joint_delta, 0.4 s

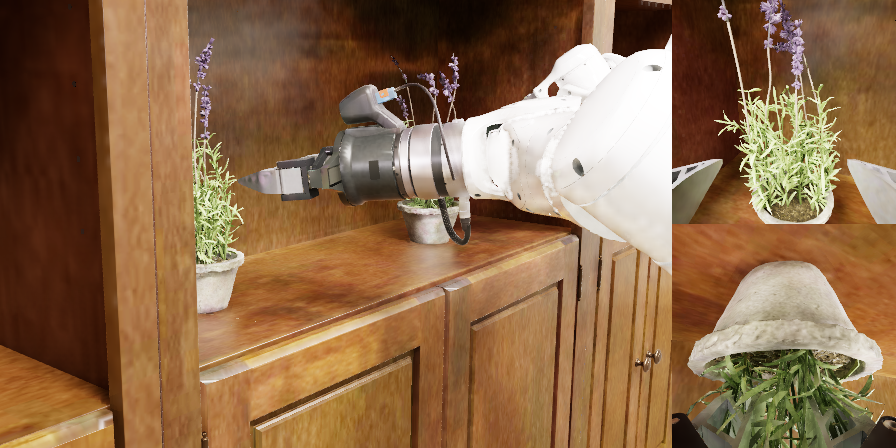R joints 111 77 -78 -81 156 -39 -58, 620 -224 77, 69 40 -60, -50 87 1, 21. L joints 75 -49 -37 -113 -42 0 73, 532 225 158, 94 33 -12, 33 -94 1, 85. Camera -91 884 284, 61 -76 -19, -78 -63 0

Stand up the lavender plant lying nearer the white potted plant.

R503500502499503503503479 L500500500500500500500501
